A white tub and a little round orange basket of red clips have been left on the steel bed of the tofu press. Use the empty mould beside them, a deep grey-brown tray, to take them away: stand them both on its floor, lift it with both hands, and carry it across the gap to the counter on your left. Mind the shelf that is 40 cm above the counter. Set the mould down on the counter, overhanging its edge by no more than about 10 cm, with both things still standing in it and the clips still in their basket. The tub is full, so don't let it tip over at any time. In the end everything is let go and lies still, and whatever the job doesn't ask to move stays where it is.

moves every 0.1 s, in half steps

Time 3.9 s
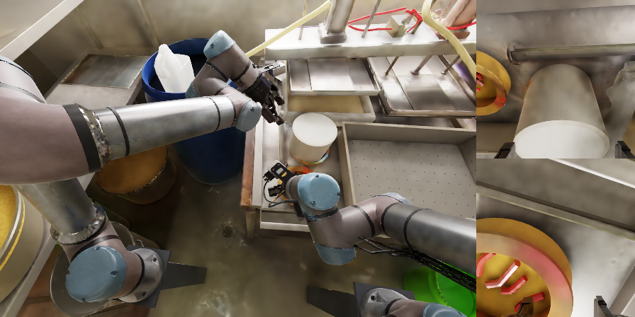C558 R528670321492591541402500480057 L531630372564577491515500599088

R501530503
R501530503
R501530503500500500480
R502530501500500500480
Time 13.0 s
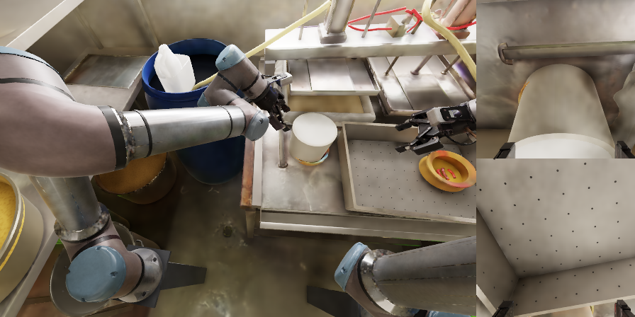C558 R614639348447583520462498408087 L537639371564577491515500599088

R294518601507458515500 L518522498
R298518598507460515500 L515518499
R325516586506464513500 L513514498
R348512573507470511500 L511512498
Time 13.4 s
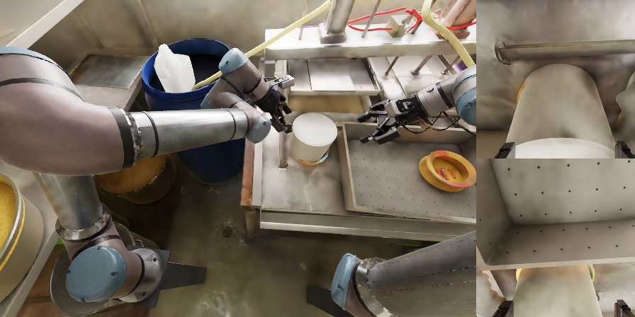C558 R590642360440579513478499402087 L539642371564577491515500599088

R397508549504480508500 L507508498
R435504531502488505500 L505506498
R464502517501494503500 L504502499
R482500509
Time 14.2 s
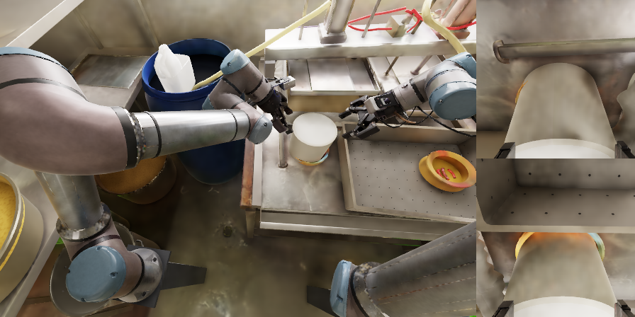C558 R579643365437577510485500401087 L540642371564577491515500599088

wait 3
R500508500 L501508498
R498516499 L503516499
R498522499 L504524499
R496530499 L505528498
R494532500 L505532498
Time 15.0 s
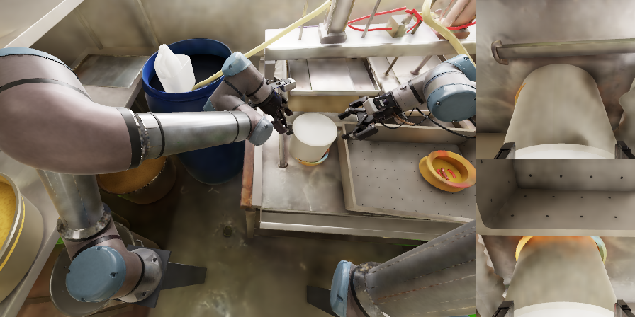C558 R579645365437577510485500401087 L541645371564577491515500599088

R492532499 L507532498
R489532501 L507534498
R489532501 L507534498
R487532500 L510534497
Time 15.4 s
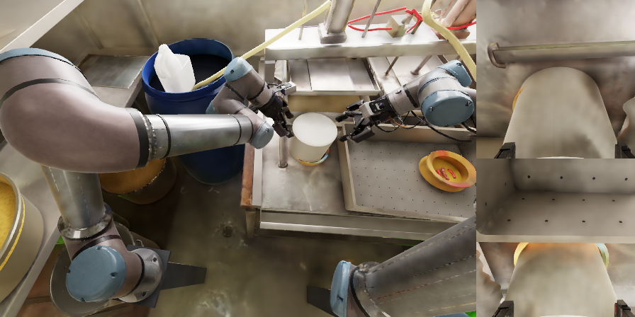C558 R578648366437577510485500401087 L542648371564577491515500599088

R487532500 L510532497
R487532500 L511532498
R485532499 L511532498
R485526499 L511528498
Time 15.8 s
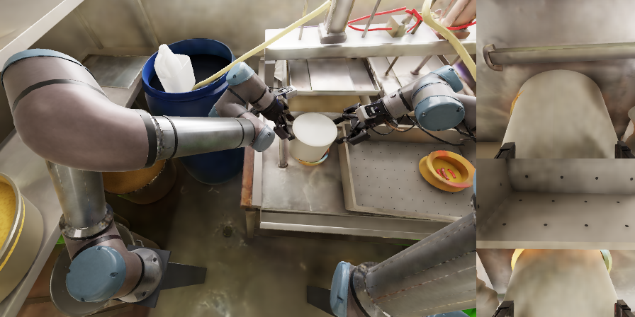C558 R577652366437577510485500401087 L543652371564577491515500599088

R485522501 L511522498
R487516500 L511516498
R487512500 L511510498
R490508499 L509504499
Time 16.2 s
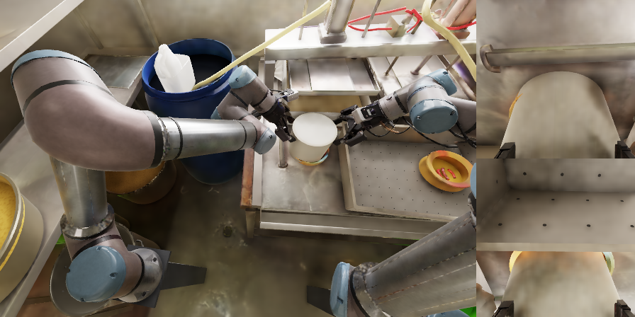C558 R576654366437577510485500401087 L545654370563577490515500599088

R494504500 L506502500
R494504498
R494502498
R494502498
R495502496
R495502496
R495502496
R494502500 L503496497
R493502502 L504496495
R493502502 L504496495
R491500501 L504496495
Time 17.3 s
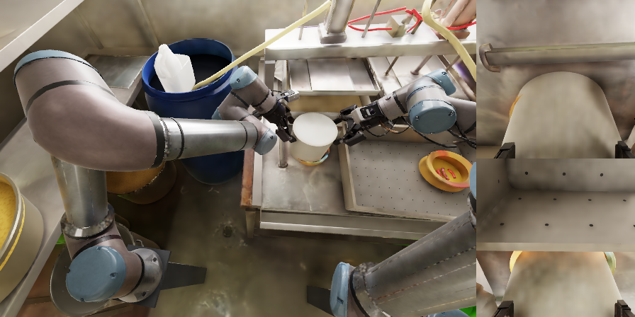C558 R576654366437577510484500401088 L545655370563577491515500599088

R491500501 L504494495
R492500499 L504494495
R492492499 L503484497
R492484499 L503474497
R490454499 L503444497
R489424501 L501414498
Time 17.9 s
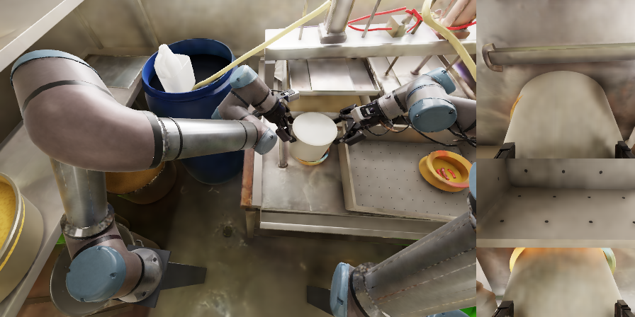C558 R575652367437577510485500401088 L545653370563577490514501599088

R489388501 L503378499
R487364500 L503354499
R494354500 L507346498
R499354497 L514344496
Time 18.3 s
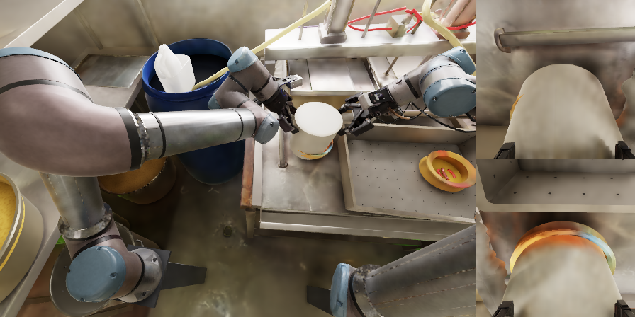C558 R575638367437577510485500401088 L545639370563577490514501599088

R506376496 L518366496
R510398495 L523388493
R508430494 L522420493
R506456496 L516446495
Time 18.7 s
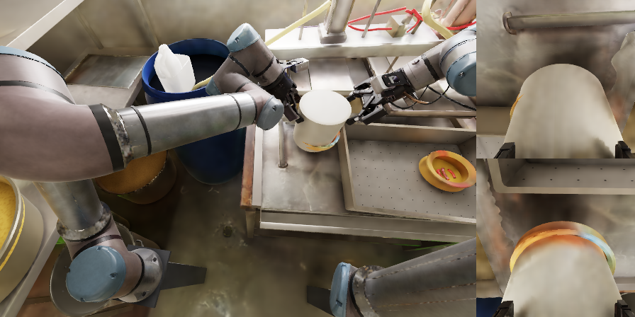C558 R576626367437577510484500401088 L546626370563577490514501599088

R501474496 L512466496
R499486497 L510476497
R496490499 L508482496
R494494498 L508486496
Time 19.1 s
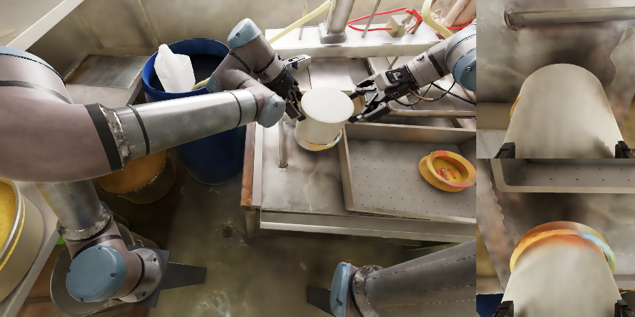C558 R577624366437577510484500401088 L547624370563577490514501599088

R494494498 L506486496
R494496498 L506486496
R494496498 L506486496
R494496498 L505488498
R494496498 L505488498
R494496498 L505488498
R505496491 L516488491
R516496484 L527488484
R541496467 L550488466
R560496453 L571490452
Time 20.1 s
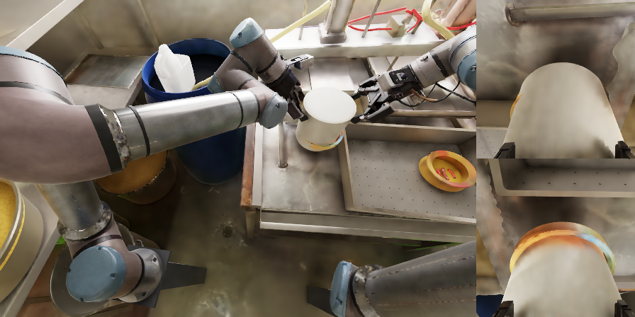C558 R579623365437577510485500401088 L549624368563577491514501599088

R588496435 L598492434
R607498420 L618492420
R623498411 L634492410
R632498403 L643492403
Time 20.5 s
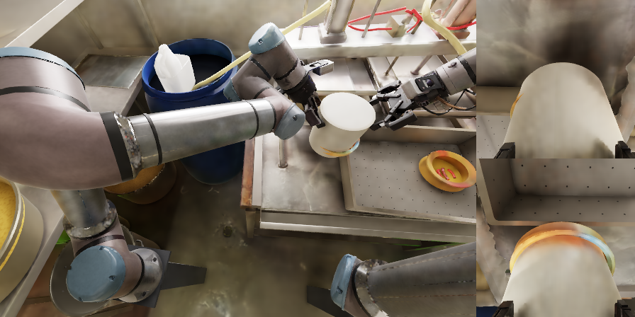C558 R592623356437577510485500401088 L562624360563577491514500599088

R637498401 L648492400
R638498397 L649492397
R640498398 L649492397
R640498398 L650492395
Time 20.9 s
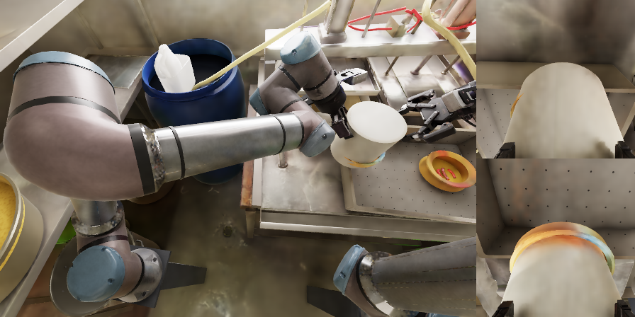C558 R609623345437577510485500401088 L579624348563577491514500599088

R640498398 L652492395
R640498398 L651494397
R638512399 L649508398
R633526402 L644522401
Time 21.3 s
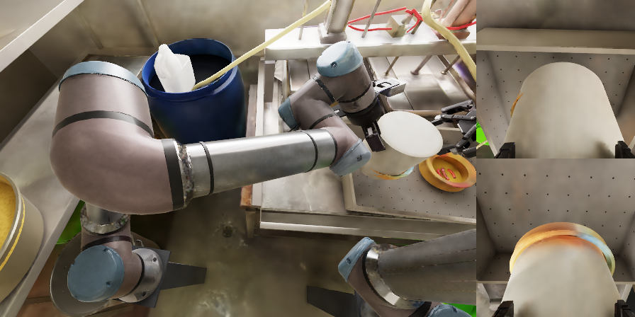C558 R627624333437577510485500401088 L597624336563577491514500599088

R614556412 L625550412
R598580423 L609574423
R570608443 L583598444
R550626460 L560618459
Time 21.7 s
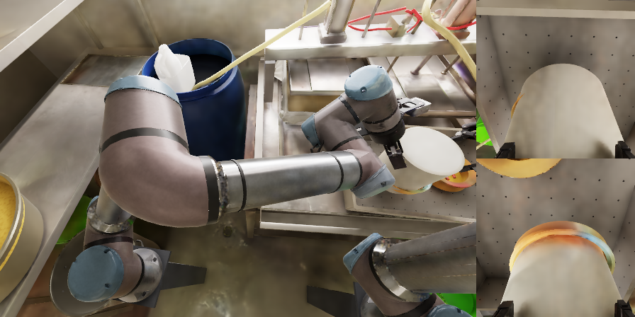C558 R640632324437577510485500401088 L610633327563577491514500599088

R527624475 L539614473
R511614485 L524604485
R501588490 L512580489
R496566494 L509558492
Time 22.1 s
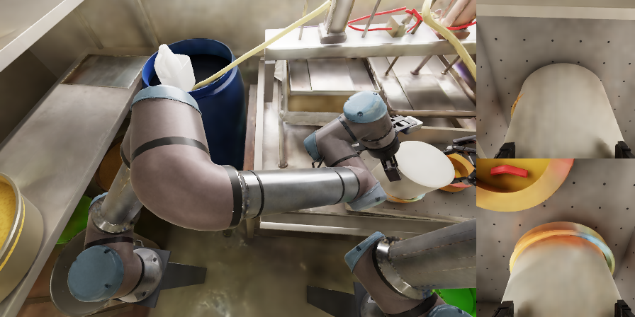C558 R644646322437577510485500401088 L613647325563577491514500599088

R496542494 L504534495
R498526495 L499518496
R497514497 L499506497
R497508497
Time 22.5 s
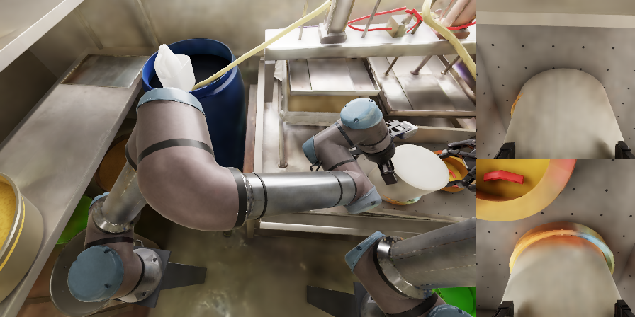C558 R644650321437577510485500401088 L613650324563577491515500599088

R497504497
L501496498
L501496498
L501496498
L501496498
L501496498
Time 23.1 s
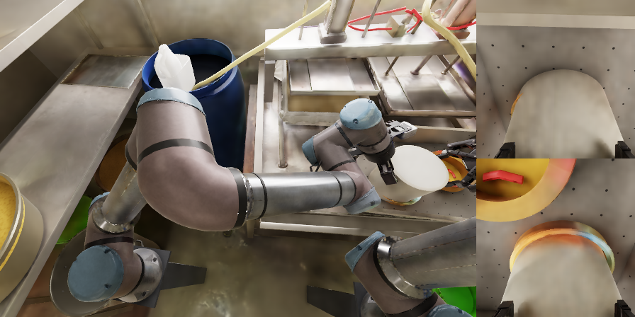C558 R644650321437577510485500401088 L613650324563577491515500599088

R510498497 L478492501500502500460
R522496497 L455490502500502500460
R533492496 L431498491500502506460
R544490496 L415510482502500513490
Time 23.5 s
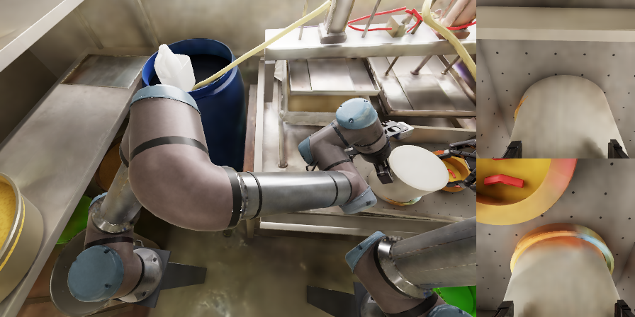C558 R645649321437577510485500401088 L609650324562578490515500599070

R546488495500500500460 L421538454504500527460
R548488495500500500460 L428562431506500538460
R549488498499500502460 L437578411508502545460
R550488502 L441584400509502549460
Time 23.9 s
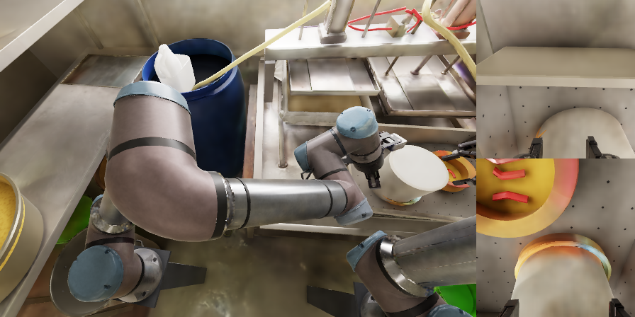C558 R651648321437577510485500401072 L601657317551586492515500599036

R547490510497504503466 L434566403506502538460
R545490515496506505482 L428546408506500527471
R538492526494510504500 L432524426503500516486
R533494532494512506500 L442512442502500507492
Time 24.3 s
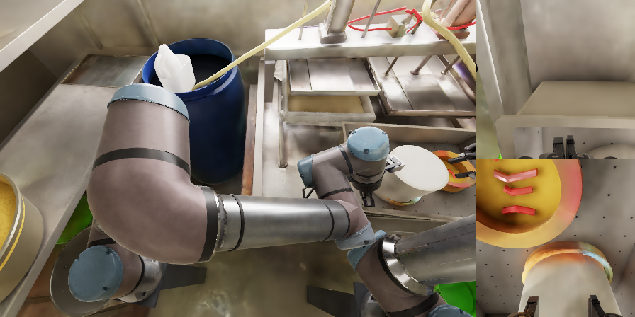C558 R657647323436576510483498402047 L593663306539592494516500599003

R524498540494514506500 L450504462
R519500544493514508500 L455500476
R511500548493514508500 L447498488
R507502549490514509500 L439496494
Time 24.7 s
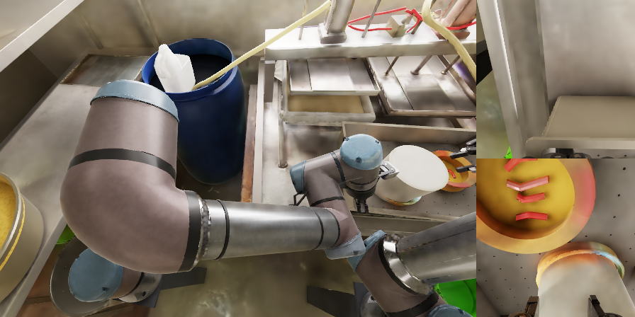C558 R659646328434574512477495403046 L587663302539592494516500599001

R504502550490514509500 L420498498
R503502552490514509500 L403500501
R500500500500500500500 L500500500
R500500500500500500500
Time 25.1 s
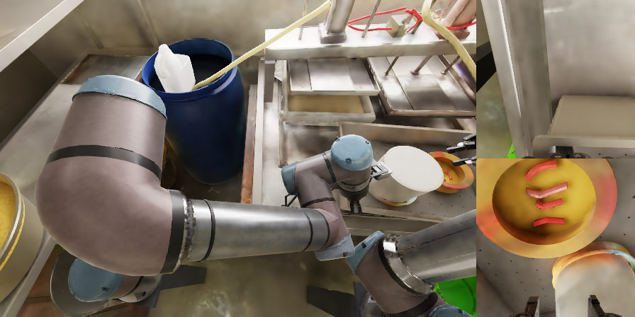C558 R660647332432573513473491404046 L583663302539592494516500599001

R499500491 L519502500
R501498492 L521500501
R501498496 L515498501
L508498501
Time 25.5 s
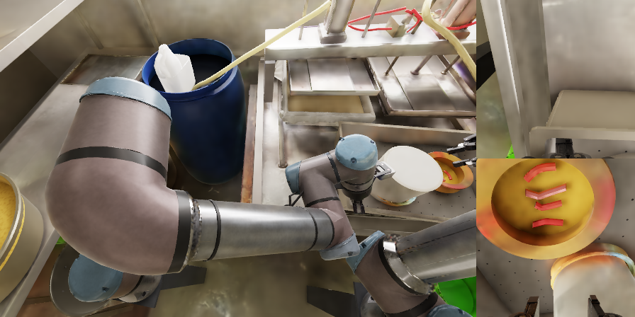C558 R660647332433573512473492404046 L585663302539592494516500599001

hold
hold
hold
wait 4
R497502503 L491504501503502516500
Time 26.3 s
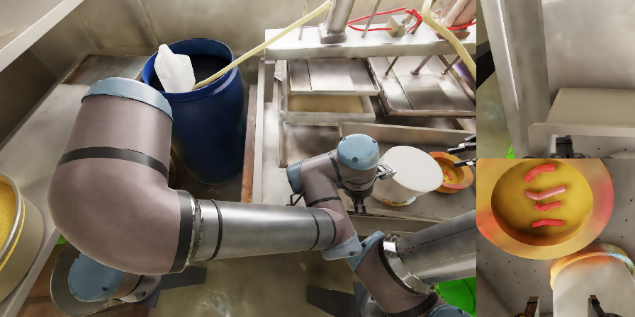C558 R660646331433573512474492404046 L586663302538592494516500599001

R493504508499502502500 L482508502506504532500
R492506512497504501500 L477510505507506541500
R488506517497506503500 L475512504509506543500
R487508519497506503500 L475508504505506534500
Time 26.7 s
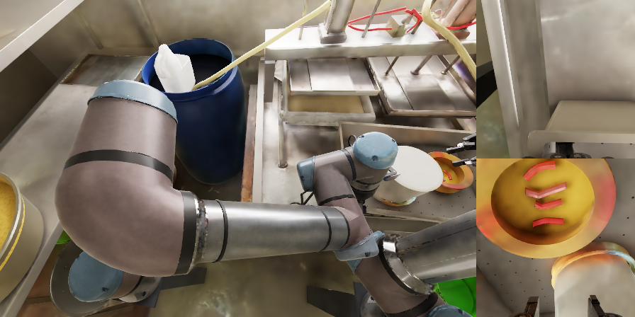C558 R659646332433573513472491404046 L583664302525597496518500598001

R487508521497506503500 L478504503505504523500
R487508521497506503500 L480500504502502513500
R487508521497506503500 L480498502501502509500
R487508521497506503500 L472498503502500507500
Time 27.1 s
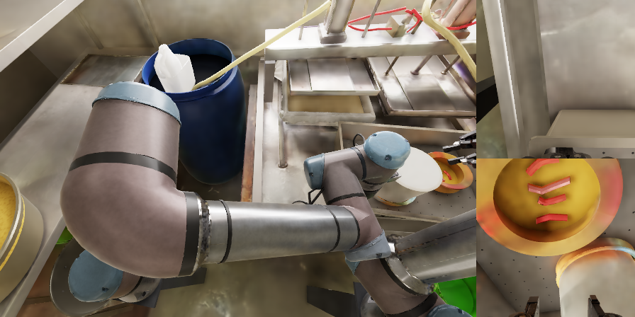C558 R658647334432572514470490405046 L581664302518598497519500598000

R487510521497506503500 L465496503502500507500
R487510521497506503500 L453496503501502509500
R485510520496506505500 L440498503502502511500
R485508520496506505500 L425498504501504515500
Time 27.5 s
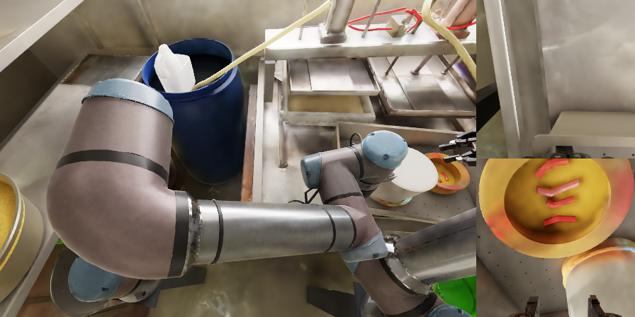C558 R656648337432572515468488406046 L576663303515599498520499598000

R485508520496506505500 L411498506502504518500
R487508521497506503500 L400500508502506518500
R487508521497504503500 L393500510502506518500
R500500500500500500500 L500500500500500500500
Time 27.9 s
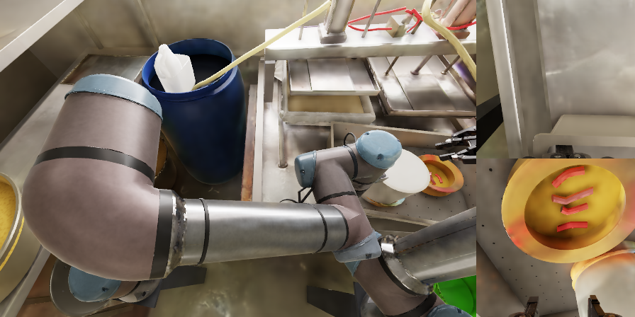C558 R655648339431571515466486407046 L569663303510600498521500598000

R500500500 L500500500
L520500498
L523500500
L515498499
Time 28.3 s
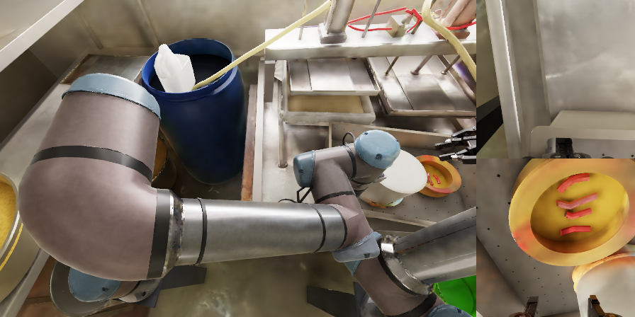C558 R655648339431571515466487407046 L569663303510599498521500598000

L509500499
L504500499
hold
hold
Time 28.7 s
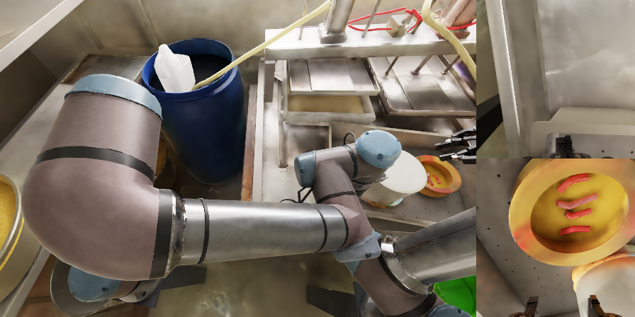C558 R655648338431571515466487407046 L570663303511599498521500598000

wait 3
R499500504 L493500502502502507500
R497502508499502502500 L489502502502504511500
R496502511 L484502505503506516500
R493504515 L479502506503506516500
R490506516 L477500505502504513500
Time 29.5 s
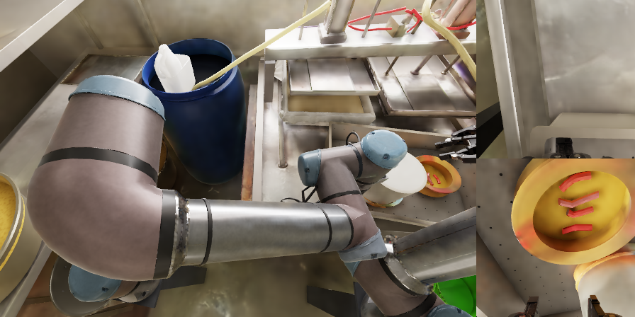C558 R655648339431571515466487407046 L569663303505600499522500597000

R490506516497502501500 L477498505501504511500
R492506518 L473498504502502507500
R492506518 L469496504
R492508518497500501500 L460496505501502504500
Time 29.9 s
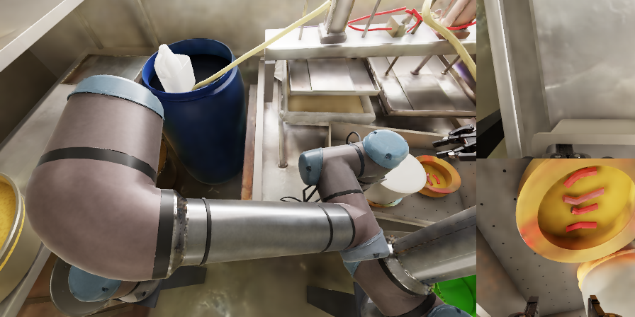C558 R654648341431571515465486407046 L566663304502600499524500597000

R492508518 L451498507
R492508518 L447498507501502504500
R492506518499500504500 L444498509
R492506518 L442498508501504503500
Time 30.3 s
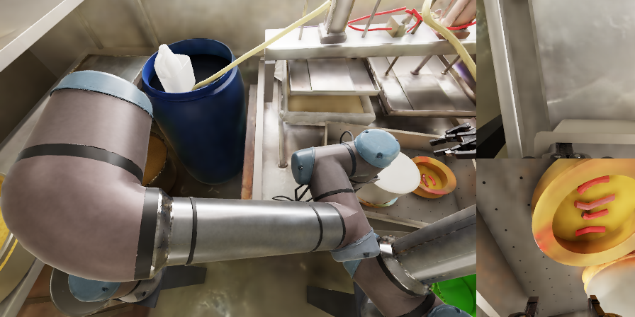C558 R653649343431570515465485407046 L561663304501600499525500597000

R492506518 L442500510
R490506516 L442500510
R490506516497502503500 L442500510501504503500
R490506516 L442500510
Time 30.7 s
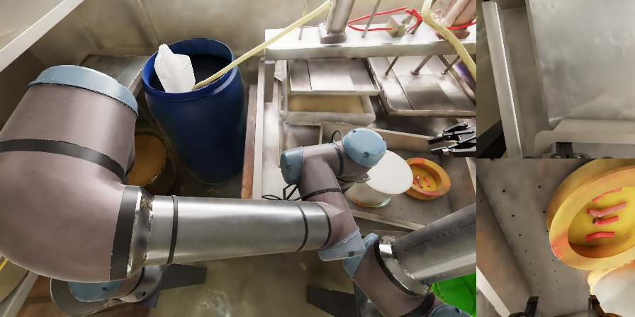C558 R652649345430570515465484408046 L555662305501600500526500597000

R492508518 L442500510
R492508518 L443500512501504504500
R492508518 L443500512
R492508518 L443500512
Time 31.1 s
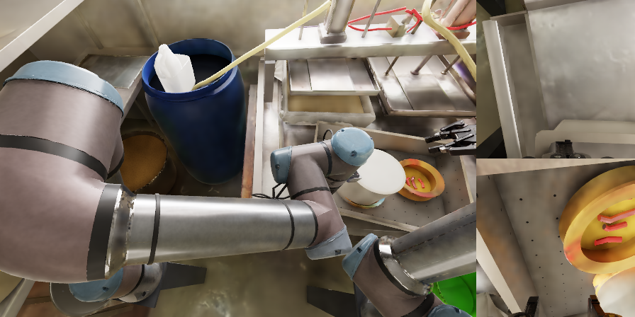C558 R651650347430570515464483408046 L549662306500600500528500596000

R492506518 L441500512499504502500
R492506518499500502500 L441500512
R492506518 L443498512
R492506518497500503500 L442500514499504502500
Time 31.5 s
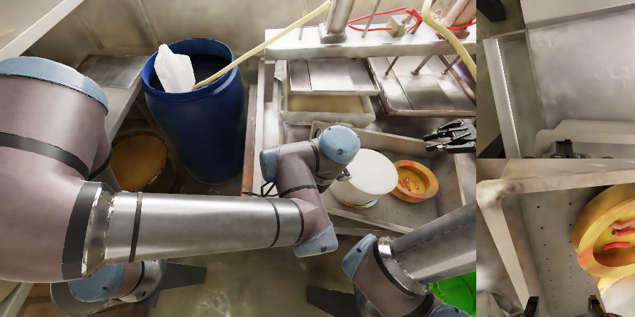C558 R651650349429569515464483408046 L543662307500600500529500596000

R492506518 L442500514
R490506518 L442500514
R490508518 L442500514501504503500
R490508518499502504500 L445500513
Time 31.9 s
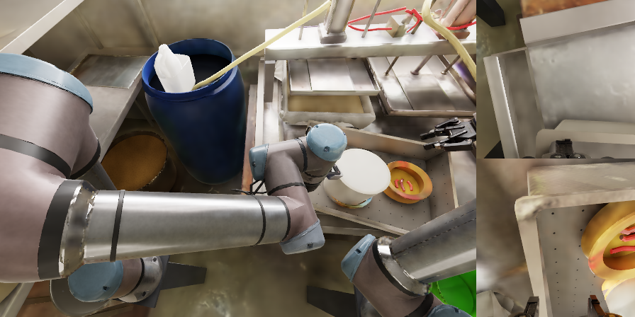C558 R650651351429569514465482408046 L537661309500600500530500595000

R490508518 L447500512
R492506516 L452500511
R492506516 L456502510
R494506513 L466502507
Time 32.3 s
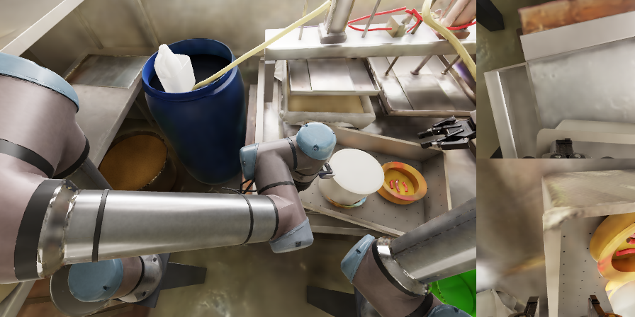C558 R649651353428568514464481409046 L532661310500600500531500595000

R495506509 L475502506
R496504505 L482502504
R497504503 L486502504
R497504503 L489504502
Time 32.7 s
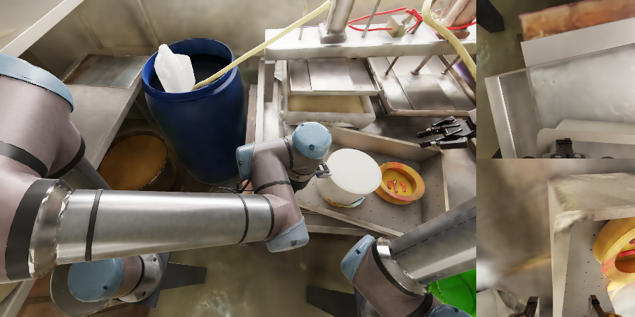C558 R649651354428568514464481409046 L530661310500600500531500595000

R497504501 L490504503
L491504501
L493504502
L493504502
L493504502
L503484503
R500500500 L513462505
R502500501 L518450504498482499540
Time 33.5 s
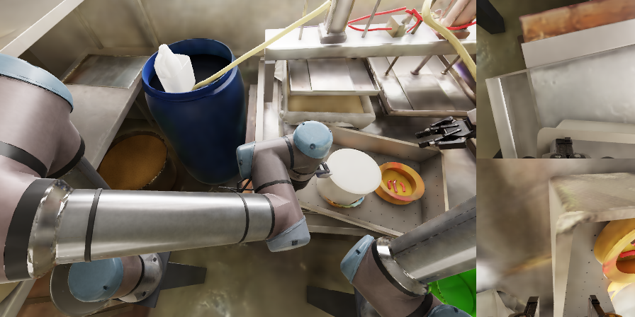C558 R648652354428568514464481409046 L531660310499600500531500595000

L522442503499466497540
R503500499 L517450499497434497540
L510458497495408496540
R504500499 L503466492493382496536
